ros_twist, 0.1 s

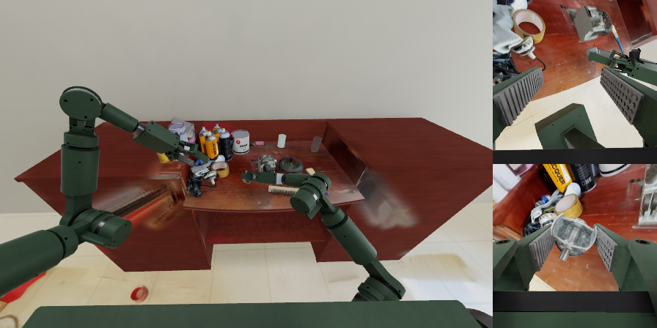R 664 -10 115, 65 57 -51, 37 -82 -44, 49. L 611 177 240, 32 -56 -76, -35 -82 46, 73. Base. Camera 104 2 616, 79 0 -61, -1 -100 -1

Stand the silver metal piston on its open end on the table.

right_twist: {linear: {x: 0.001, y: 0.005, z: 0.114}, angular: {x: 1.05, y: -0.20, z: -0.07}}
right_gripper: {position: 0.006}
left_twist: {linear: {x: 0.041, y: -0.117, z: 0.006}, angular: {x: -0.57, y: 0.65, z: 0.62}}
left_gripper: {position: 0.076}
cmd_vel: {linear: {x: 0.000, y: 0.000}, angular: {z: 0.00}}
